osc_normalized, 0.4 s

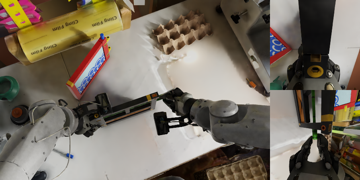R 417 -198 116, 66 36 -66, 73 -8 68, 15. L 435 47 70, -1 -46 -89, -100 3 0, 19. Camera 200 2 1063, 28 -12 -95, -39 -92 0

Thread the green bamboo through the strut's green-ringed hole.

[-0.004, -0.002, 0.001, -0.013, -0.035, 0.001, 1.00, -0.007, 0.000, -0.003, -0.006, 0.006, -0.004, 0.93]
